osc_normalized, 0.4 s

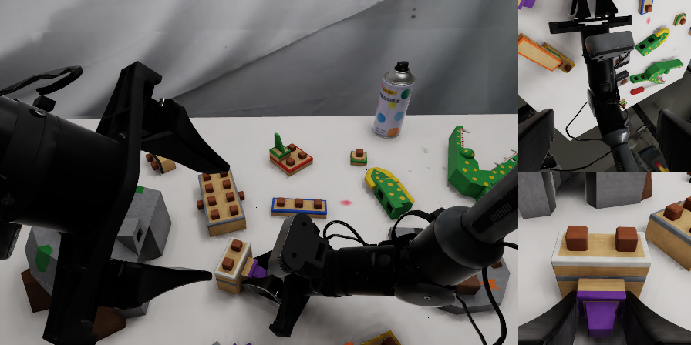R 296 11 19, 30 81 -50, 94 -34 1, 31. L 191 40 276, 31 -59 -75, 87 -15 47, 75. Camera 27 -15 471, 73 4 -68, 0 -100 -5

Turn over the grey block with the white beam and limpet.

[0.000, 0.000, 0.000, 0.010, 0.000, -0.001, 0.11, 0.000, 0.000, 0.000, 0.000, 0.000, 0.000, -0.50]
